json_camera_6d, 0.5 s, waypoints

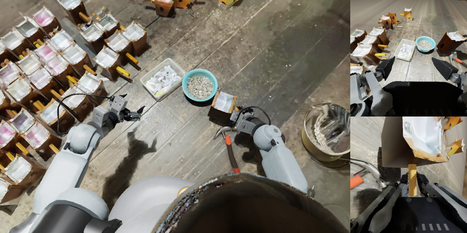R 297 -35 1174, -16 -39 91, 32 -89 -33, 20. L -166 -68 1022, 45 -48 76, 84 52 -17, 92. Camera 1236, 0 -31 -95
{"right": {"position": [0.297, -0.035, 1.174], "rotation": [-0.935, -0.236, -0.265, 0.318, -0.889, -0.330], "gripper": 0.020}, "left": {"position": [-0.166, -0.068, 1.022], "rotation": [0.314, -0.710, -0.630, 0.838, 0.519, -0.167], "gripper": 0.092}}

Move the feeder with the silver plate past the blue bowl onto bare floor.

{"right": {"position": [0.408, -0.104, 1.202], "rotation": [-0.752, -0.644, -0.141, 0.637, -0.655, -0.406], "gripper": 0.000}, "left": {"position": [-0.166, -0.068, 1.022], "rotation": [0.314, -0.710, -0.630, 0.838, 0.519, -0.167], "gripper": 0.092}}
